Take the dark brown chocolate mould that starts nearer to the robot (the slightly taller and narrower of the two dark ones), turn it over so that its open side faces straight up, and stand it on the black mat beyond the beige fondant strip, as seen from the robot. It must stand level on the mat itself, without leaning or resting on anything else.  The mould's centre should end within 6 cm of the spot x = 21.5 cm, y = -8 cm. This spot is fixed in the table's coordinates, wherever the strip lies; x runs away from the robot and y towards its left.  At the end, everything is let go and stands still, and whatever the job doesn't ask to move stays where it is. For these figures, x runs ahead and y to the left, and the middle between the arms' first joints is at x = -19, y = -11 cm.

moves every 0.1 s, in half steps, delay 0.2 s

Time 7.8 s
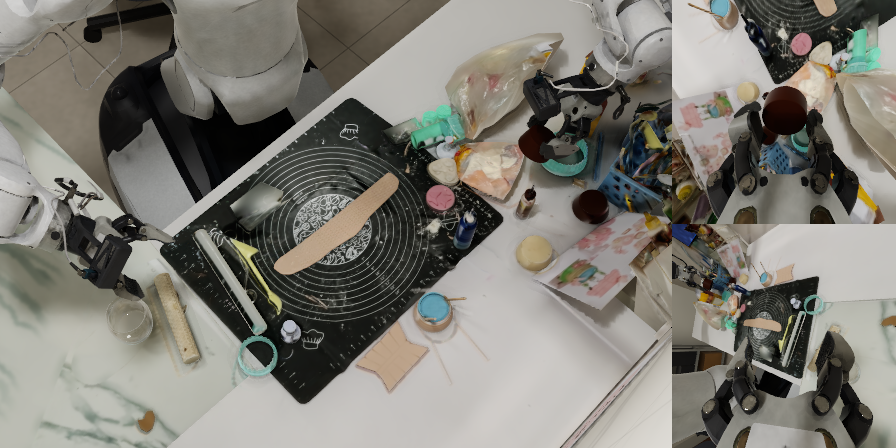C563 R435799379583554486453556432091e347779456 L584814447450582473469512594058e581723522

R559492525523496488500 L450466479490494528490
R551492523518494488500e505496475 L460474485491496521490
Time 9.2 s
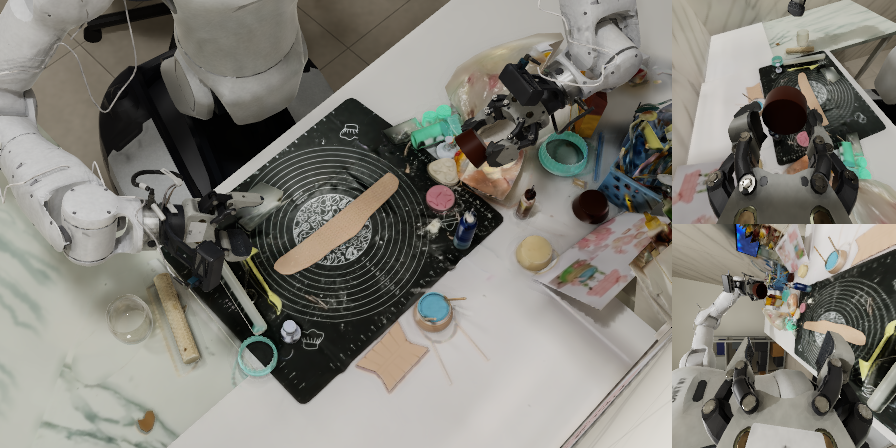C563 R471794397594528518479592466091e361788443 L553795432420532450451511586058e581726520

R551492523519496490500 L449492482492498523490
R561490524525494487500 L443488474490496528490
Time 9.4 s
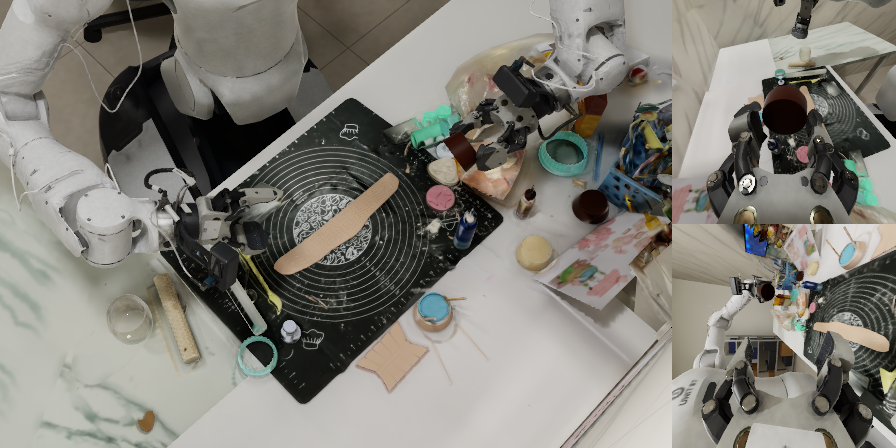C563 R477793399595522521484595473091e365791443 L548794429418523447448509585058e581728519

R552494525518494488500 L449492482492498523490
R551494523518496488500 L449494482492496523490
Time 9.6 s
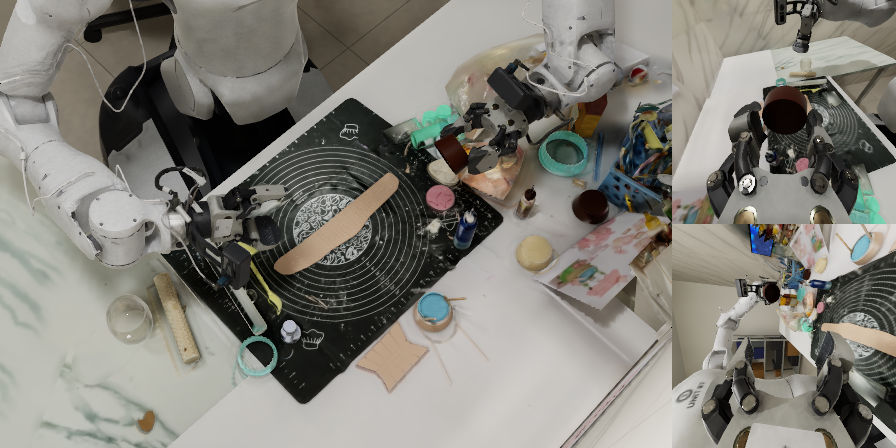C563 R482792402596517524488597480091e369793443 L543792427418514445446508584058e581730517

R559492525523496488500 L444490475490494528490
R550494526519494490500 L446496483492498523490
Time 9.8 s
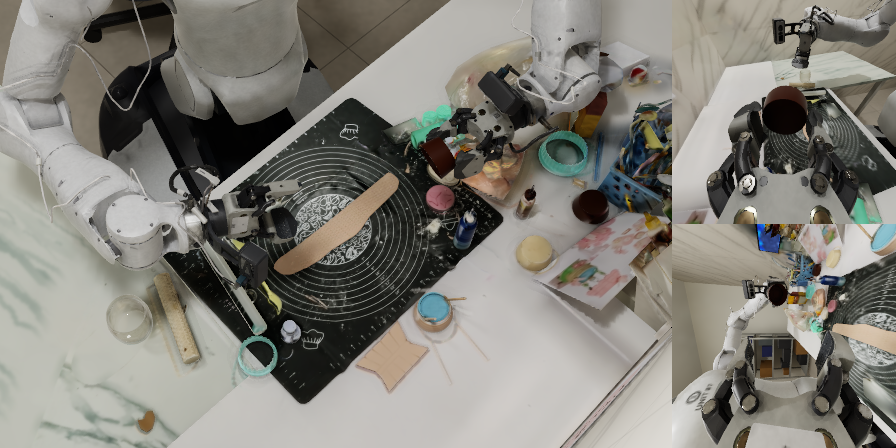C563 R487792404596511526493599486091e373795443 L538791425418506444444506583058e580732514

R543494520512496493500 L457498487493500517490
R541494517507498496500 L464496483494498514490
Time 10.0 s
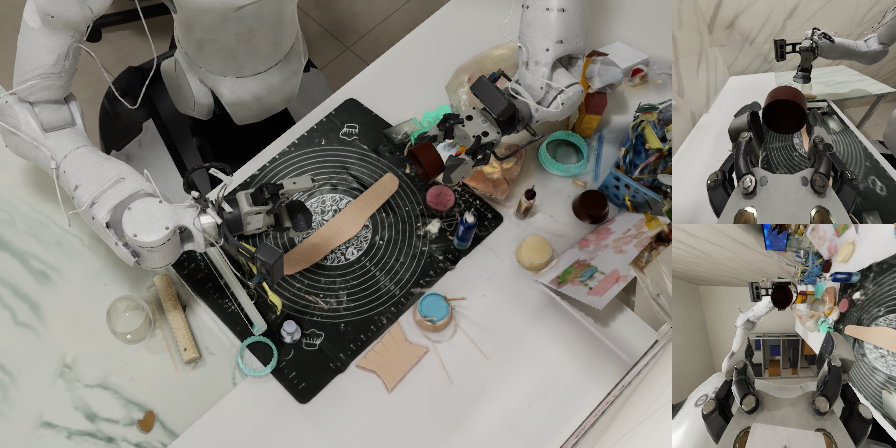C563 R492791407596505529497600494091e378797444 L533791422418496442442504581058e580735512

R539494518505498497500 L465496485496498514490
R531496515505500497500 L471496488497498511490e495526496
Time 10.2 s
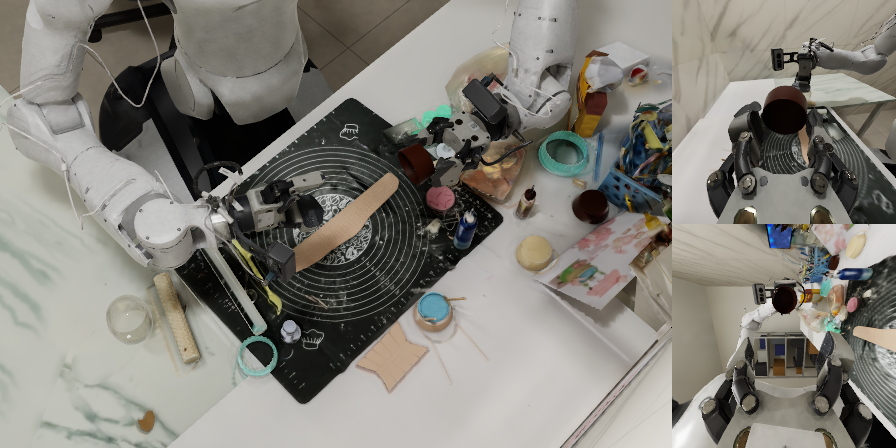C563 R496791408595502530499600497091e381798444 L529790421419491442441503581058e579737509

R524498512 L477496492496500509490e496524500
R515500508 L486496494497500506490
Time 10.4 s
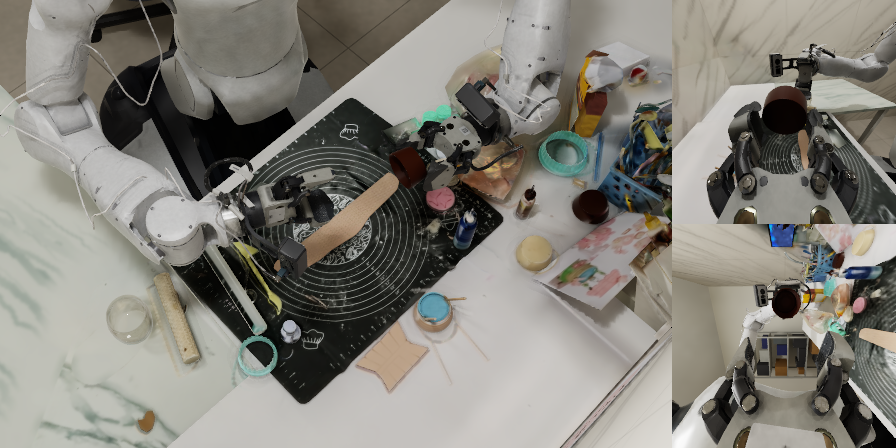C563 R500790410595501530500600499091e383799444 L526790419420486441441502580058e579739508

R513498507 L488498495
R514498504 L488498495
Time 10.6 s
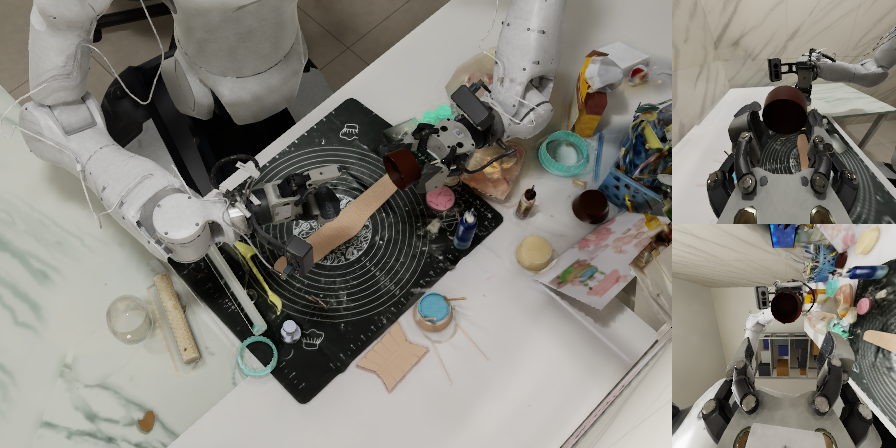C563 R502790411595500530500600500091e385800445 L524790419421484441441501580058e578742508

R513498507 L486498494
R512498505 L487496493
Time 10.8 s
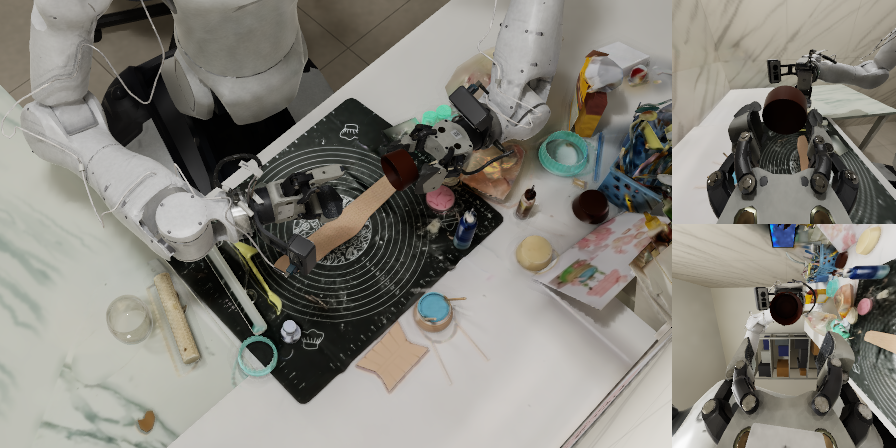C563 R503790411596500530500600500091e385800445 L523790418421483441440501580058e578742507

R512500505 L487496493
R512498505 L488496495
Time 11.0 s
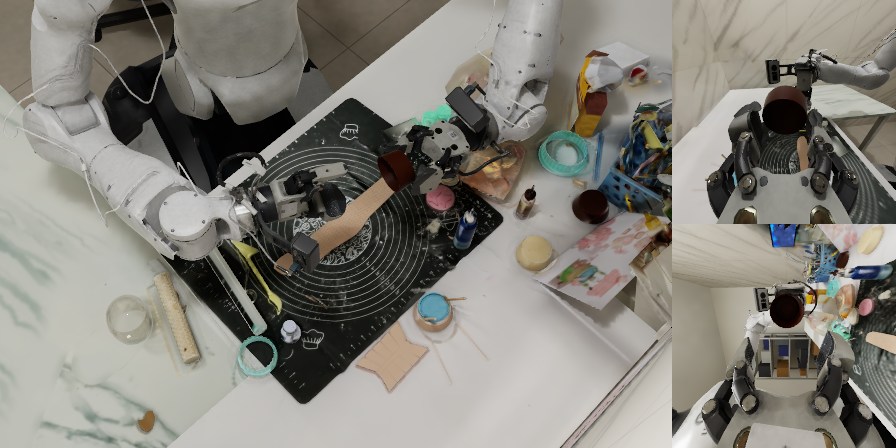C563 R504790412595500530500600500091e386800445 L522790418421483441440501580058e578742507

R508500502 L491498496
R504500503 L496498497
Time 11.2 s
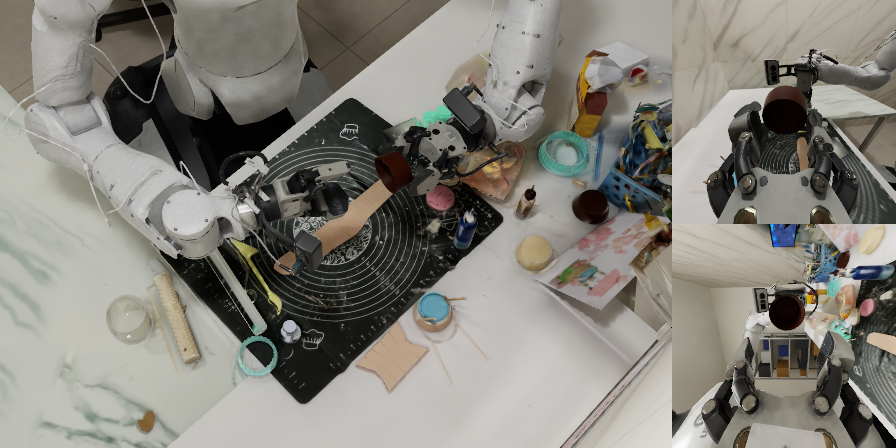C563 R505790412595500530500600500091e387800445 L521789417421483441440501580058e578742507

hold
hold
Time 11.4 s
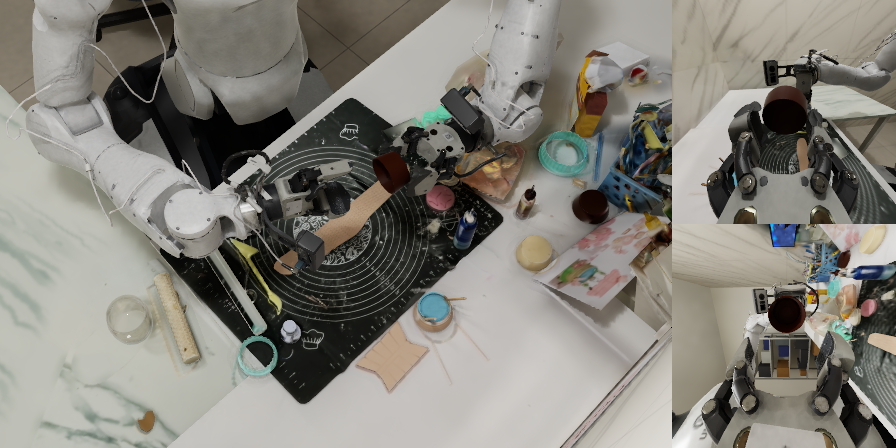C563 R506789413595500530500600500091e387800445 L520789417421483441440501580058e578742506

hold
R511500503
R520500508502498499500
R535500511
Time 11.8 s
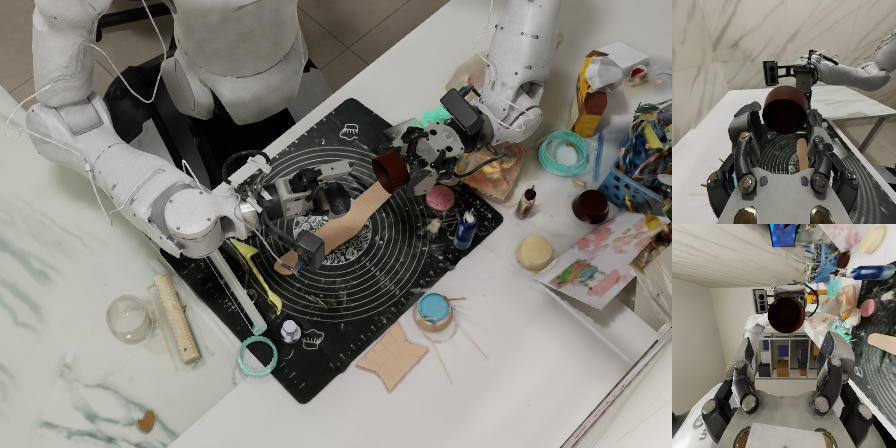C563 R506790413595500530500600500091e387800444 L520789417421483442441501580058e578742506

R540502511
R530498509
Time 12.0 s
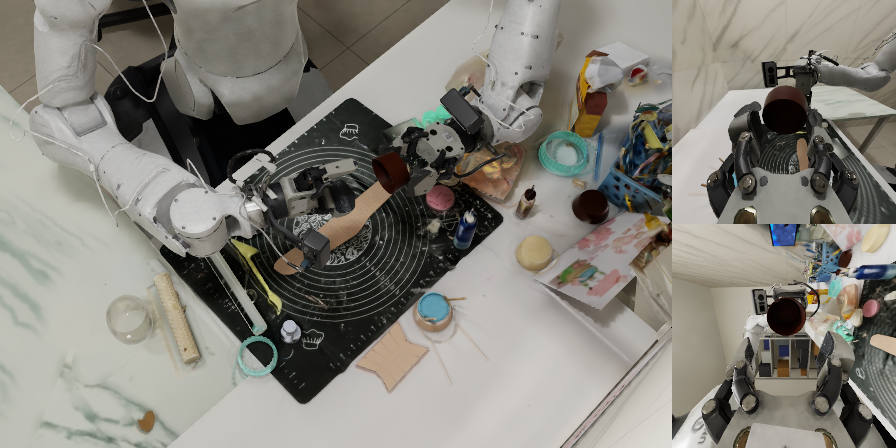C563 R508790414595499530500600501091e389801444 L520789417421483441440501580058e578742506

R524500507
R523500506
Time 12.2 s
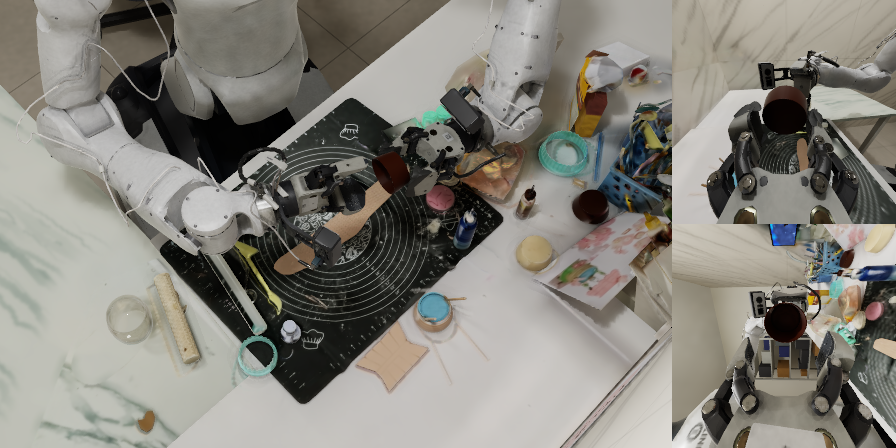C563 R512790415595499531501600501091e392801444 L520789417421483441440501580058e578742506

R524500507
R519500506
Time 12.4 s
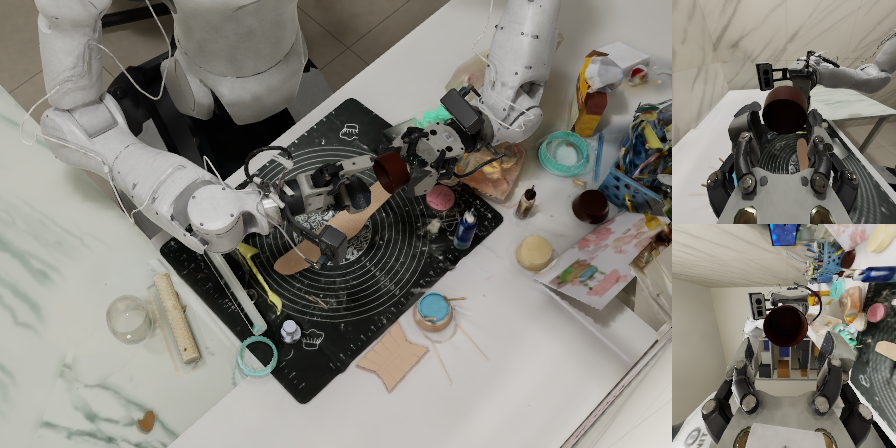C563 R514790416595499530501600501091e393801444 L520789417421483441440501580058e578742506

R515500503
R513500502
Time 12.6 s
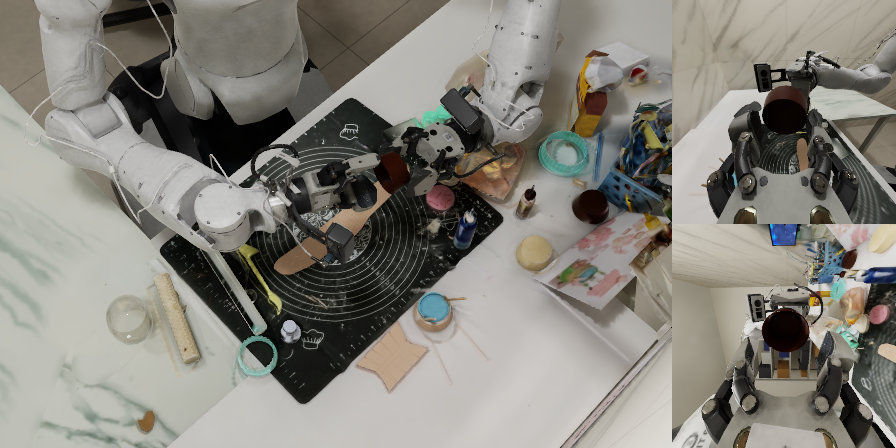C563 R517790416595499531501600501091e395801444 L520789417421483441440501580058e578742506

R513500502
R513500502
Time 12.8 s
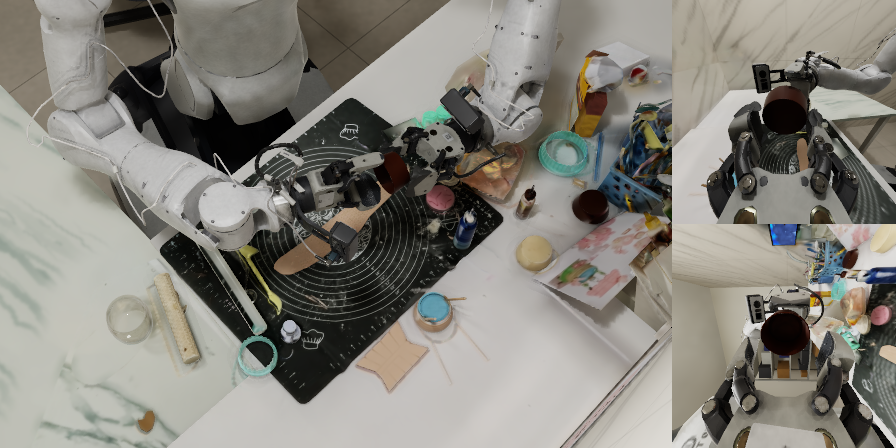C563 R518790417595499531501600501091e396801444 L520789417421483441440501580058e578742506

R513500502
R508500502
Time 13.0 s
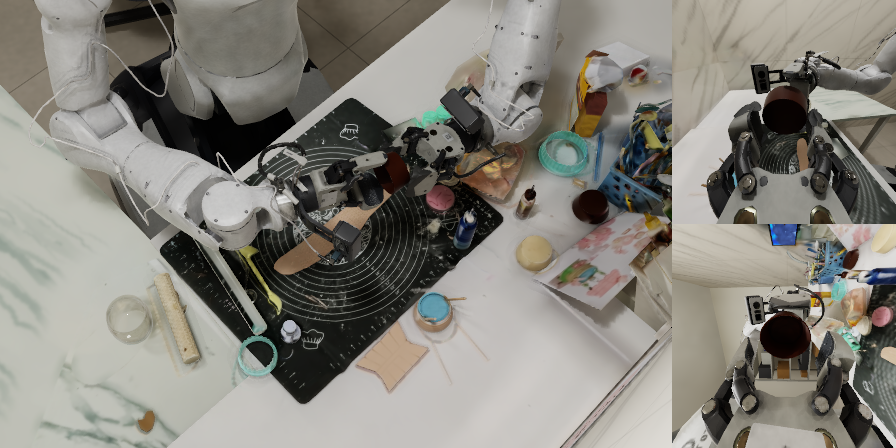C563 R519790417595499531501600501091e397801444 L520789417421483441440501580058e578742506

R503502501500500500460
R502502499500500500460
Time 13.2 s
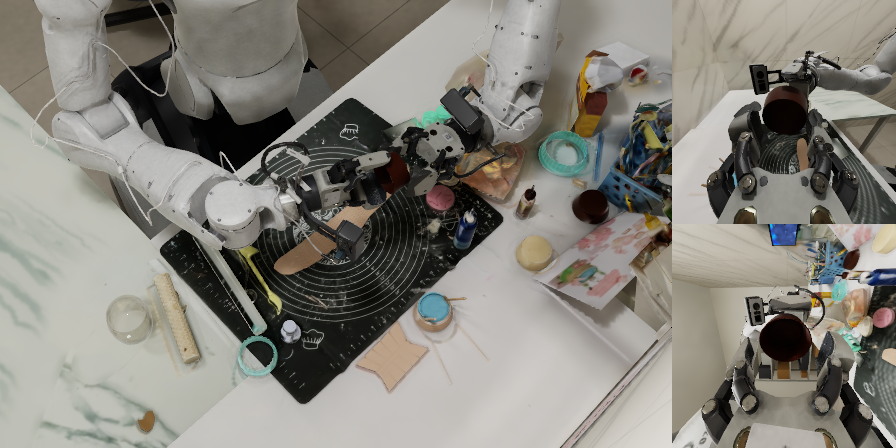C563 R520790417595499531501600501091e398801444 L520789417421483441440501580058e578742506

R502500499500500500460
R500500500500500500460
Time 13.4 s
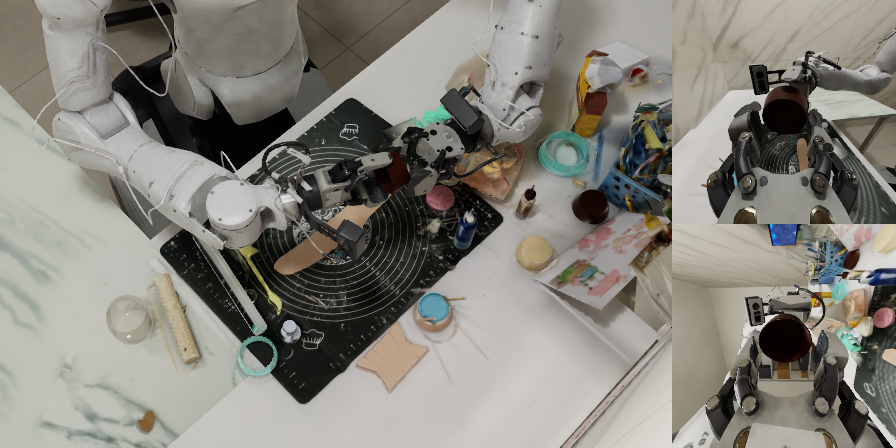C563 R520790417595499531501600501074e398801444 L520789417421483441440501580058e578742506

R500500500500500500460
R500500500500500500460
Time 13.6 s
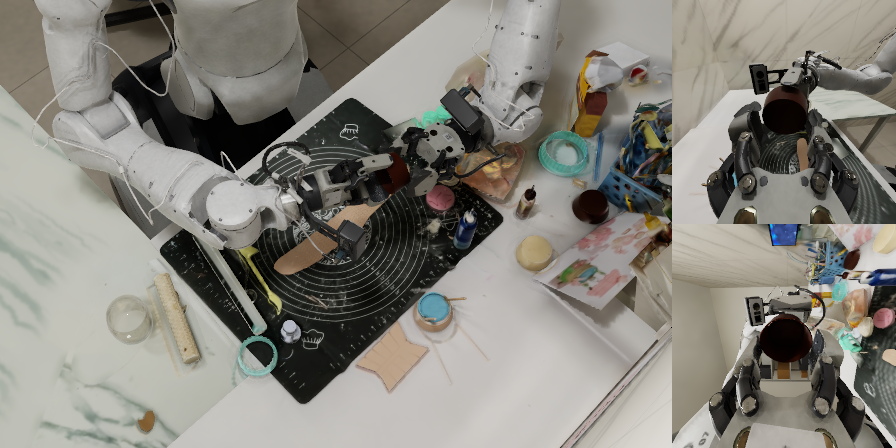C563 R520790417595499531501600501069e398801444 L520789417421483441440501580058e578742506

hold
hold
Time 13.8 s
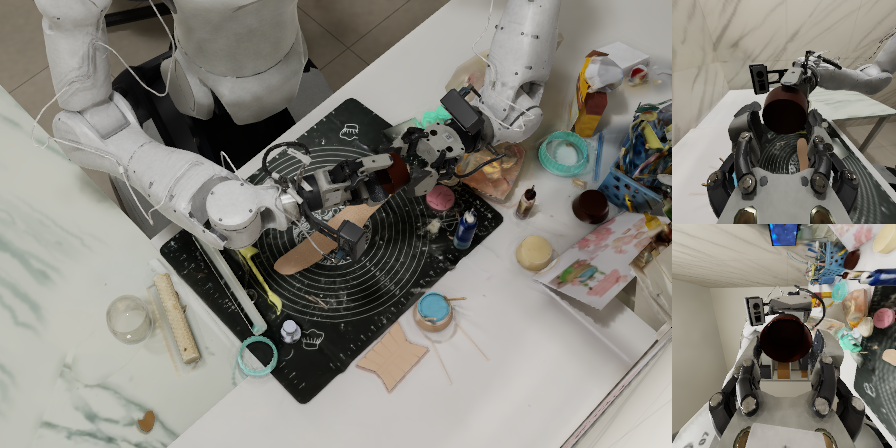C563 R520790417595499531501600501069e398801444 L520789417421483441440501580058e578742506

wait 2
L498498501500500500533
L498498501500500500533
L500500500500500500529
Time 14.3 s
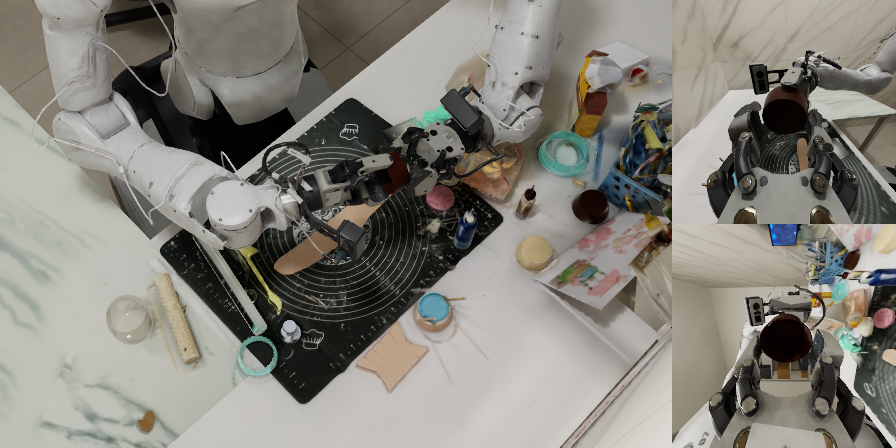C563 R520790417595499531501600501069e398801444 L520789417421483441440501580060e578742506

L504504498502498499510
L502504499
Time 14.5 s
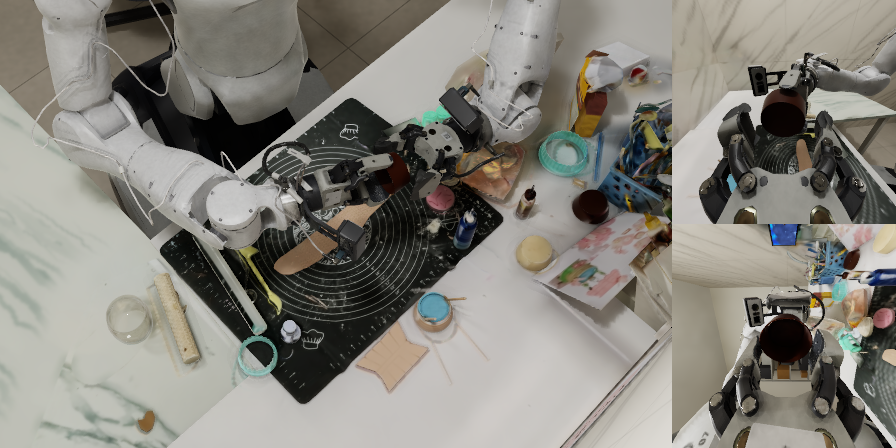C563 R520790417595499531501600501069e398801444 L520789417421482442441501581085e578742506

hold
hold
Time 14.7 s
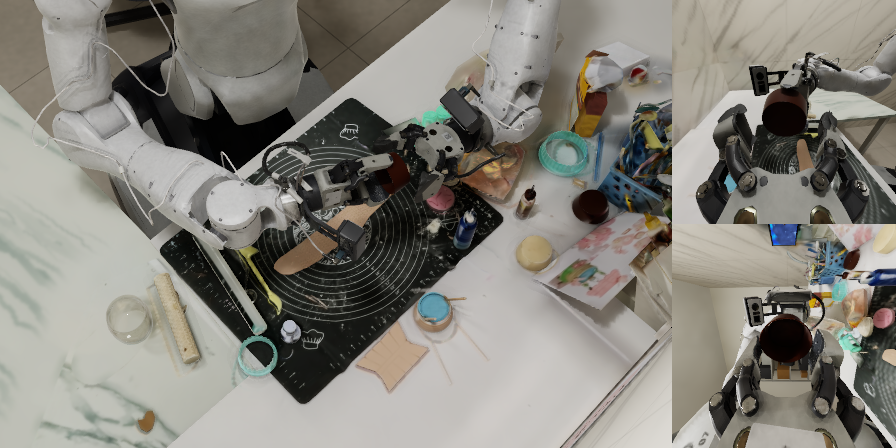C563 R520790417595499531501600501069e398801444 L520789417421482441440501580090e578742506

hold
R493506495 L510500506
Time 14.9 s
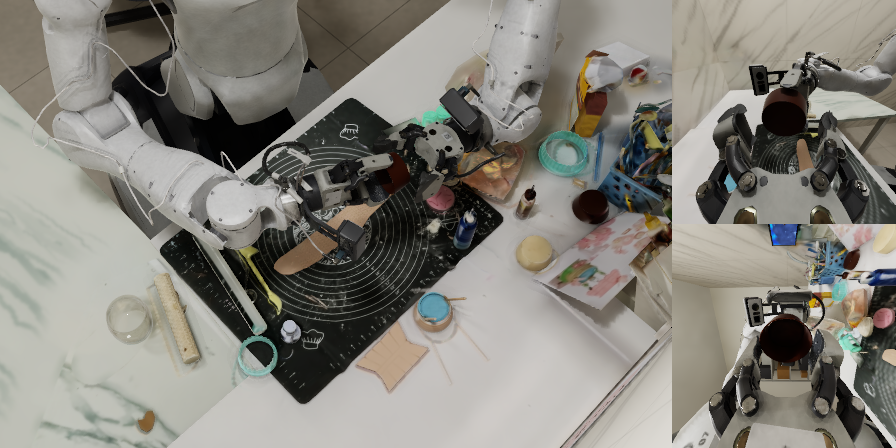C563 R520790417595499531501600501069e398801444 L520789417421483441440500580091e578742506

R483512489498498501490 L520498512
R475520484489496508490 L541492526
R475524479479492516490 L557490535
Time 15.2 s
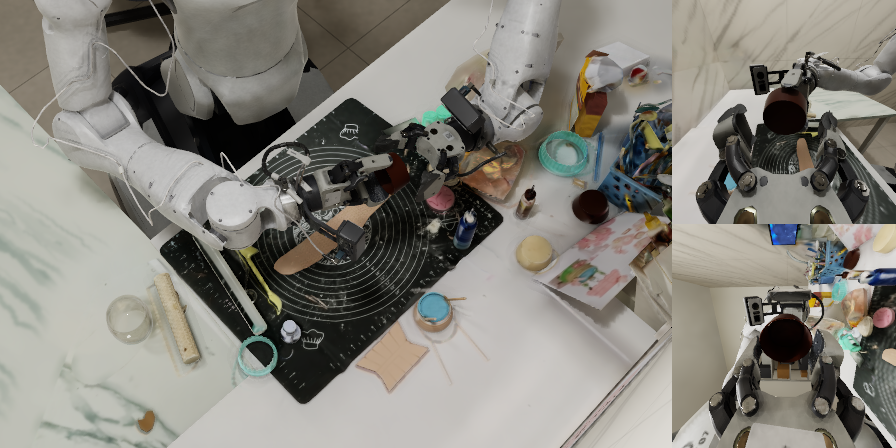C563 R520790417595499531501600501069e397801443 L521789418421483441440500580091e578742507

R485512485483494511490 L544492524
R489516488483494511490 L542492523
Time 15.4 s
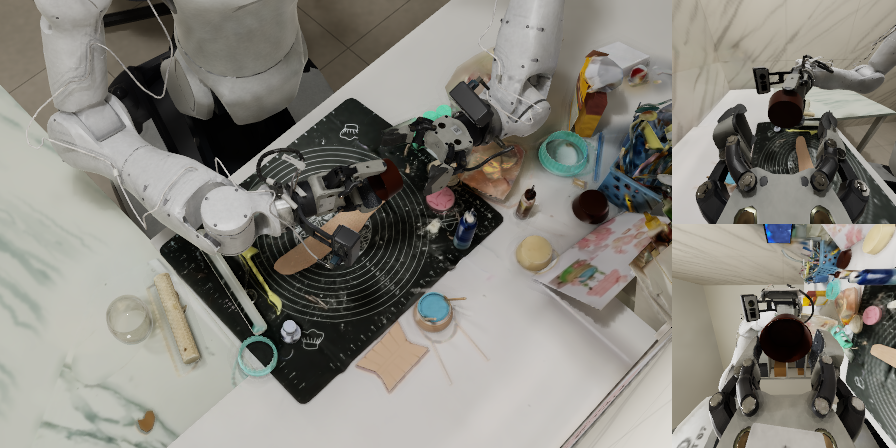C563 R517793416594504533497600496069e396800441 L525788421421483441441500580091e579741510

R485528490477490517490 L549488533e504502541
R486522487481492515490 L549494528e503504539
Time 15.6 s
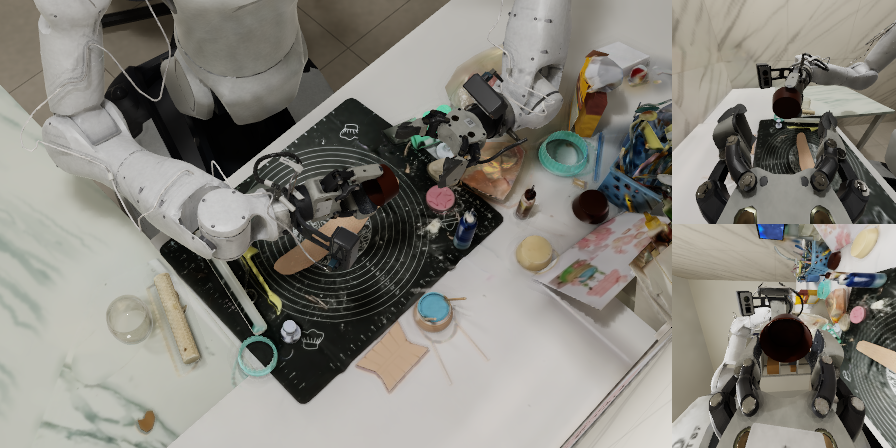C563 R516794414593510535493599490069e395799438 L529787423421483441440500580091e579740513

R489522488481492515490 L551492527
R488532490477490517490 L554488533
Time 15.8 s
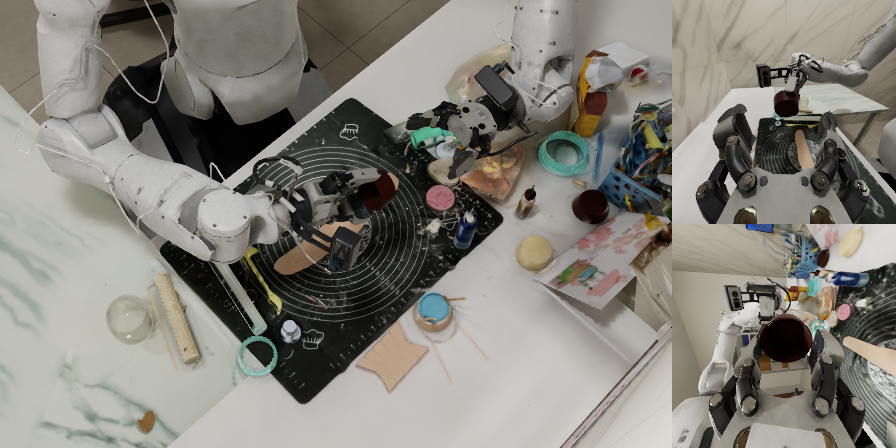C563 R514797413591518537488598482069e394798435 L534786426421483441441500580091e580740516

R493522490482494512490 L543492522
R495524491482492514490 L528496515
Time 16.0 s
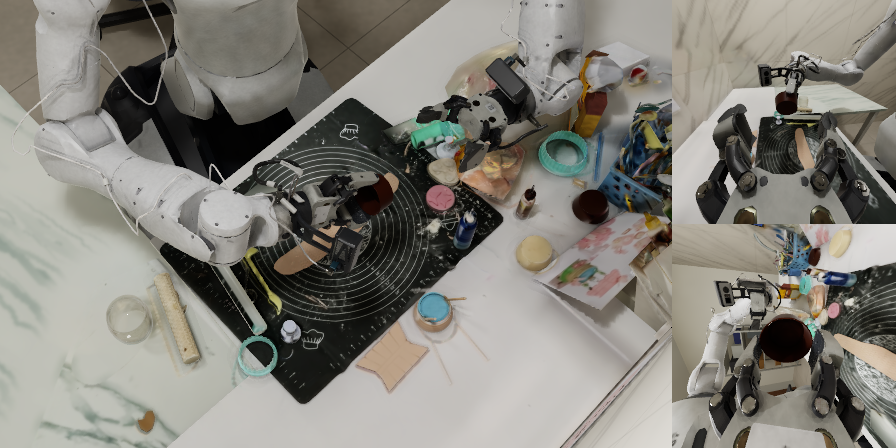C563 R513800413589525538483595475069e394796432 L539785430421483442441500580091e580739519

R494534492476488519490 L521496514e498508517
R493540488471488522490 L516498509e499510516
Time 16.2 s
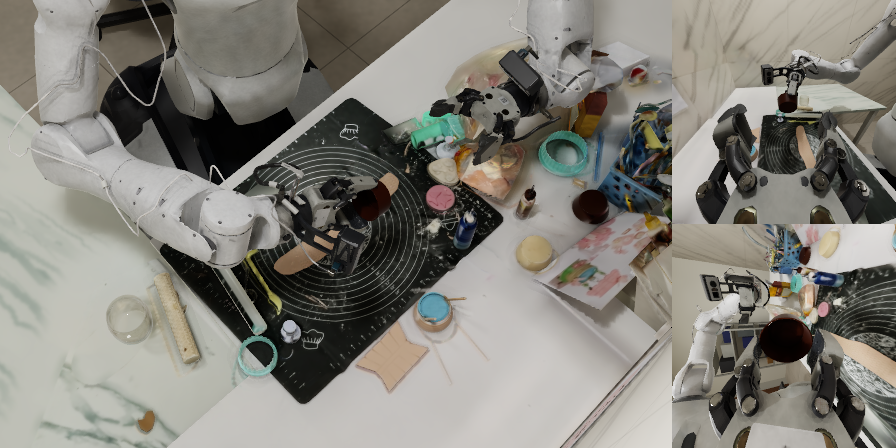C563 R513803412587532538480593469069e394795429 L543785432421483441440500580091e580739521

R496540488470488520490 L507498501
R498542492470488520490 L500500500
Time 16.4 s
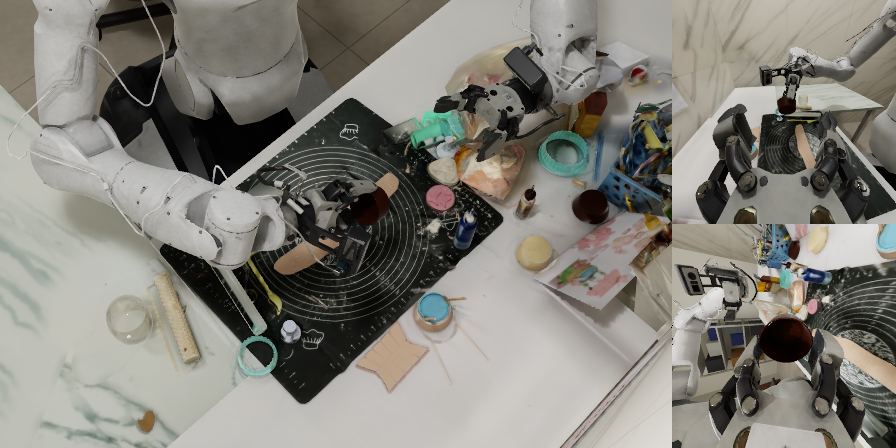C563 R512807411582542539475588460069e394793426 L545784433421483441440500580091e580739523

R498540492471488522490
R499540494473488521490
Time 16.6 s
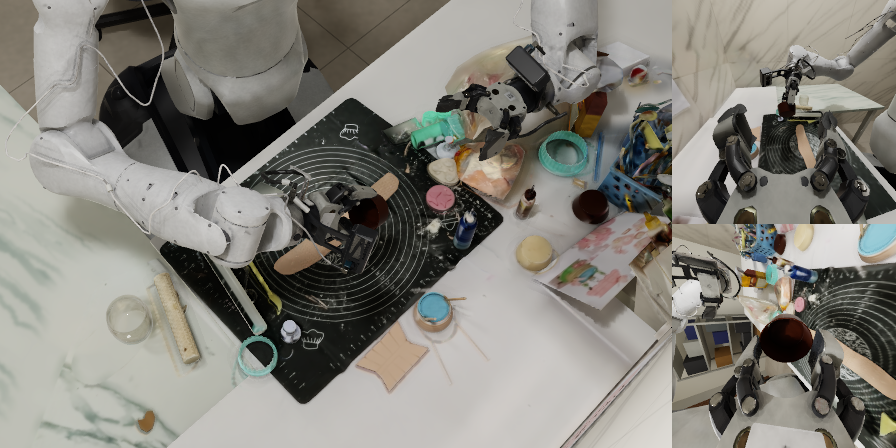C563 R512811410577552537470581449069e395791423 L545784433421483441440501580091e580739523

R501540493473488521490
R500540496471486522490
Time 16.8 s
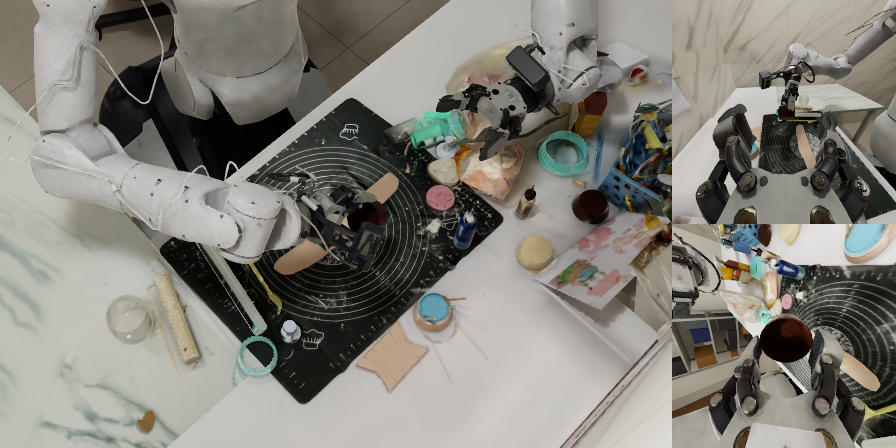C563 R511816409571561534466573440069e397789421 L545784433421483441440500580091e580739523

R500538496470486520490
R502538495472486519490e521472471
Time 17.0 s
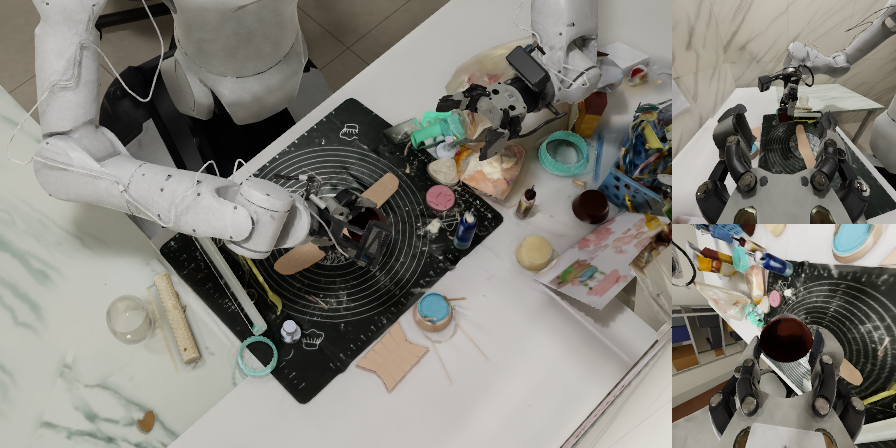C563 R511820409565570531464564432069e399787418 L545784433421483441440500580091e580739523

R500540496473488521490e523470472
R499540494471488522490
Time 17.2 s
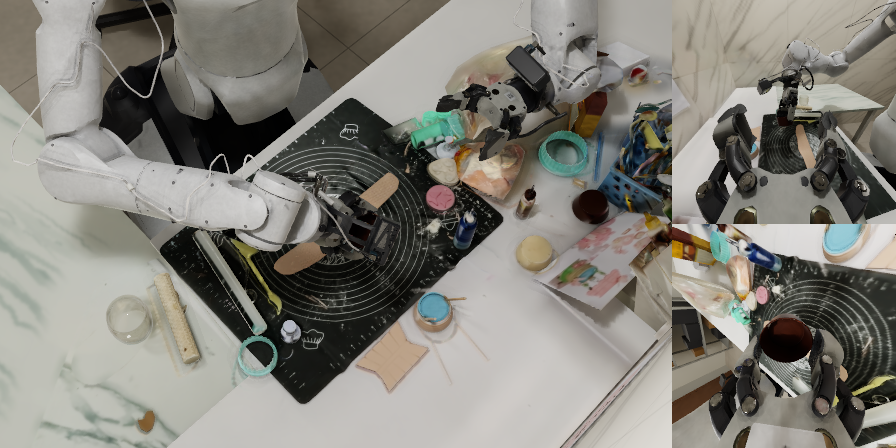C563 R511824408558577526463554424069e401785416 L545784433421483441440500580091e580739523

R498540496471486522490 Le498510505
R501540497471486522490 Le499510507
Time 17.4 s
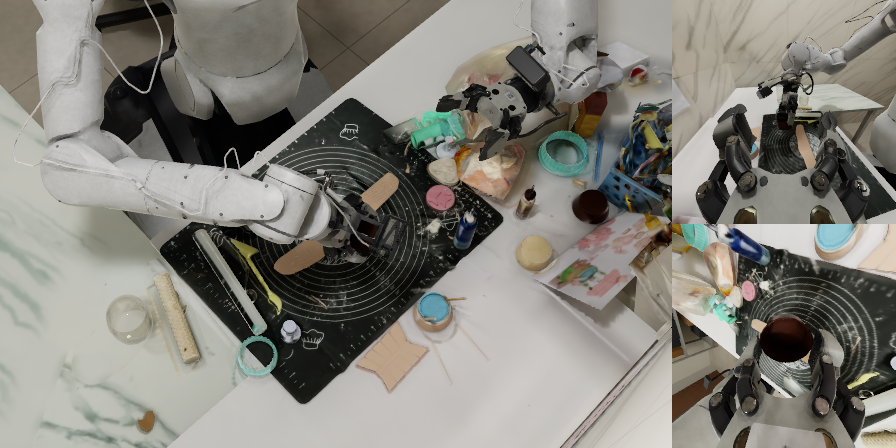C563 R511829408551584520462543418069e404782413 L545784433421483441440500580091e580740524

R501540497473488521490
R500540500473488521490
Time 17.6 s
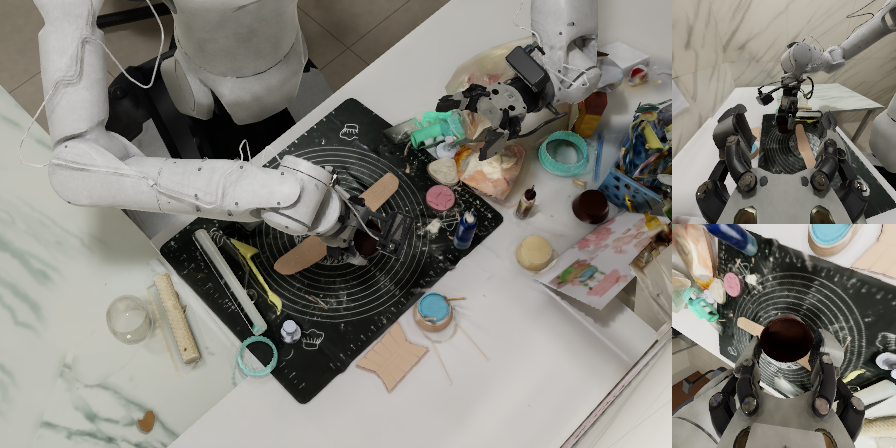C563 R511833407543589514464531412069e407781412 L545784433421483441440500580091e580740524

R499542498471488522490e540472486
R500540500479490516490e532476488
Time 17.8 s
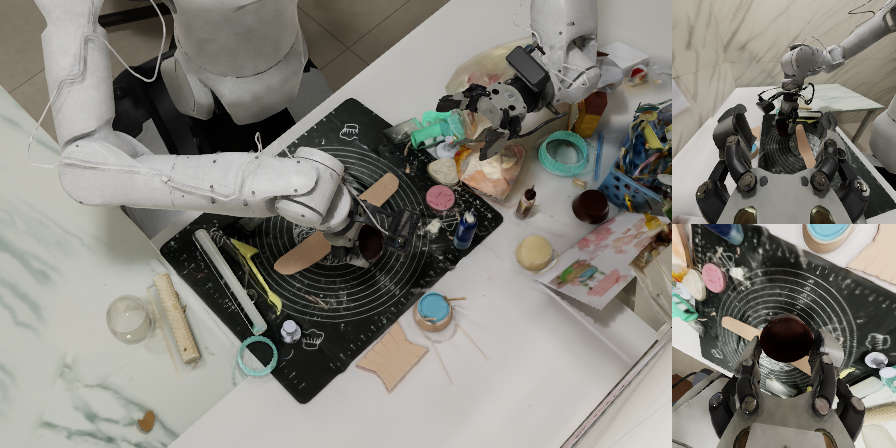C563 R511837407536593506465519408069e411779411 L545784433421483441440500580091e580740524

R500534496487492509490
R498528496492496506490
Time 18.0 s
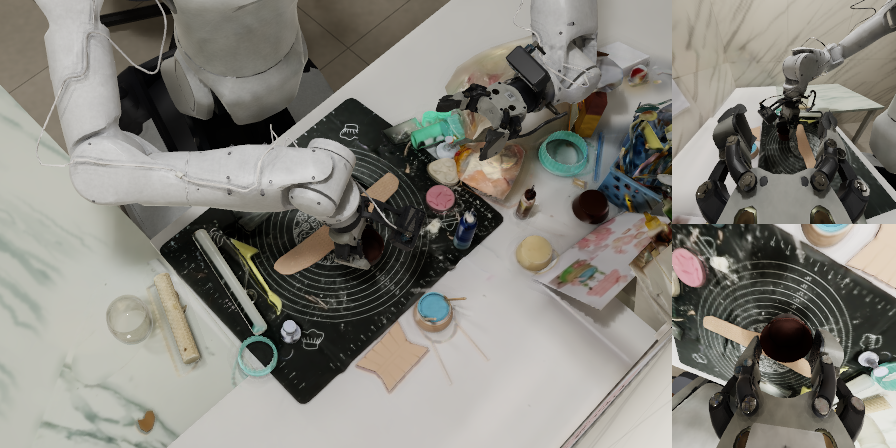C563 R511842407529596499468509406069e415777411 L545784433421483441440500580091e580740524

R500522500496498505490
R502516499496498502490
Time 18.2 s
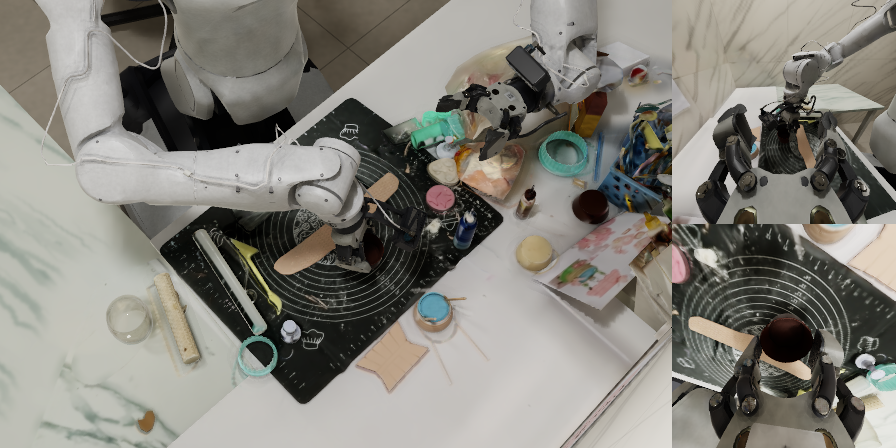C563 R510845407526596496470504405069e416776410 L545784433421483441440500580091e580740524

R499516498
R498514501e502492495
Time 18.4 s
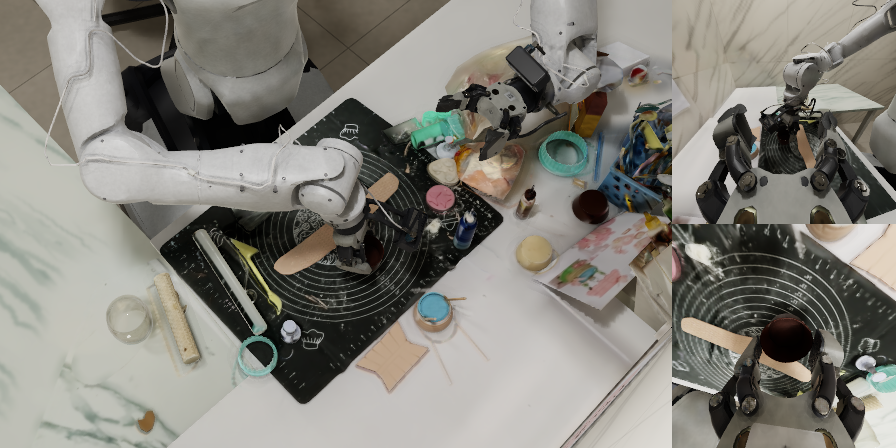C563 R510847406525597494470502405069e417777411 L545784433421483441440500580091e580741524

R498514501e503490494
R498512496
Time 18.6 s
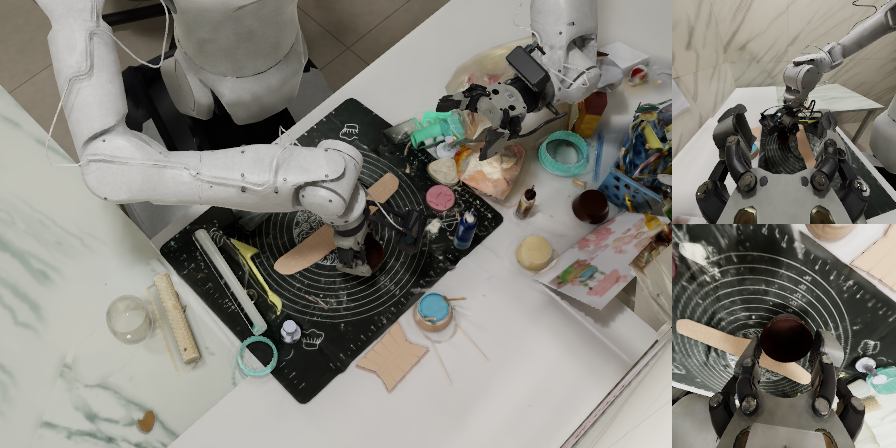C563 R511848407525597494471502404069e418777411 L545784433421483441440500580091e580741524

R498512496
R499510498
